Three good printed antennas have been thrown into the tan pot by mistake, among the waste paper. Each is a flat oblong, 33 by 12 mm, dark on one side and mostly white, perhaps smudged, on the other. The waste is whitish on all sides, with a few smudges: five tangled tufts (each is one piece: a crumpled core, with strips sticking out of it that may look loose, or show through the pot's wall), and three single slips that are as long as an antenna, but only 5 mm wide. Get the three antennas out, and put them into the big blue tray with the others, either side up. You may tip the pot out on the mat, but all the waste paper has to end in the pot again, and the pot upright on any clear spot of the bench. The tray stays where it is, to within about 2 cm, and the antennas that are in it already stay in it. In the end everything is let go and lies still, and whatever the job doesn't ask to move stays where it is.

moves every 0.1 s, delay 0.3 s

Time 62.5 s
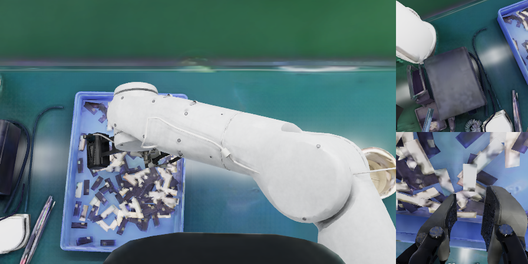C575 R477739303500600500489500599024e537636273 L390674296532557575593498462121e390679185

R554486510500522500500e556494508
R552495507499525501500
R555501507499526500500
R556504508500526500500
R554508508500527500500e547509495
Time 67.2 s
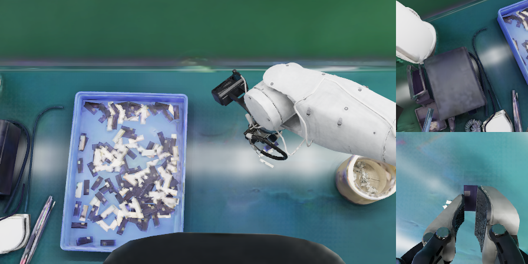C575 R535739311500600499577500563010e588636271 L390674296532557575593498462121e390679185

R499498501
R499498501
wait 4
R487490500500495500491
R473480499500489500491
R454476499501482500491
R444478498501478500491
R437482498501477500491e458503510
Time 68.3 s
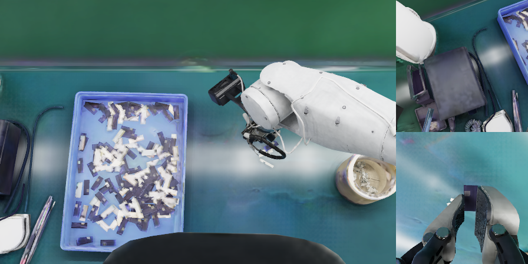C575 R532737311500600499575501567010e586635272 L390674296532557575593498462121e390679185

R437486499501478500491e454508508
R435494496500479501491
R436499496500480500491
R440509497500482500491
R444517497500484500491
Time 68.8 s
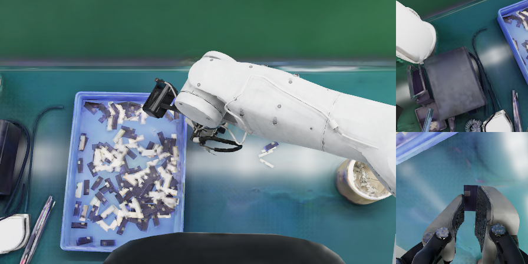C575 R503727310500600500544500590010e566635276 L390674296532557575593498462121e390679185

R464529497500491500491
R481538498500497500491
R495526499
R498510498
R500502500500500500515
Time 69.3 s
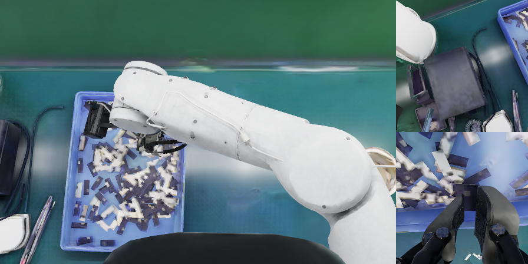C575 R478734309500600500519500598010e542642274 L390674296532557575593498462121e390679185

R500501500500500500515
R500501499500499500512
hold
hold
hold
